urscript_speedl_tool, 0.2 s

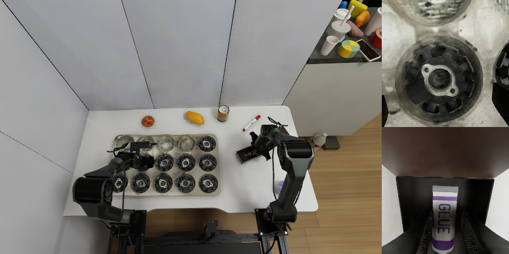R 323 1057 451, -2 100 -1, 39 0 -92, 29. L -280 1020 379, 1 96 28, 100 -1 -1, 100. Camera 1082, -2 87 50, 100 3 0

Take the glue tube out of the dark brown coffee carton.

speedl(in_tool([0.001, 0.001, 0.032, 0.00, 0.00, 0.00]), a=5) # right
rq_move(178) # right
speedl(in_tool([0.000, 0.000, 0.000, 0.00, 0.00, 0.00]), a=5) # left
rq_move(0) # left
